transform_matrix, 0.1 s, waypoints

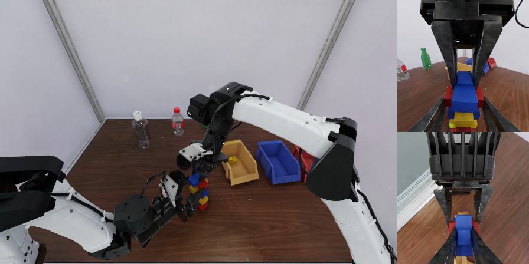R 213 6 172, -36 37 -85, 72 69 -1, 26. L 203 15 140, 70 -71 0, -71 -70 2, 57. Camera -80 6 575, 77 0 -63, 0 -100 0
right matrix: -0.590 0.720 -0.365 0.213 0.617 0.694 0.372 0.006 0.521 -0.006 -0.854 0.172; gripper: 0.026
left matrix: 0.018 -0.715 0.699 0.203 0.016 -0.699 -0.715 0.015 1.000 0.024 -0.001 0.140; gripper: 0.057

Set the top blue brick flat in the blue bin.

right matrix: -0.599 0.717 -0.357 0.213 0.600 0.697 0.393 0.007 0.531 0.021 -0.847 0.191; gripper: 0.000
left matrix: 0.030 -0.714 0.699 0.202 -0.037 -0.700 -0.713 0.017 0.999 -0.004 -0.047 0.128; gripper: 0.017
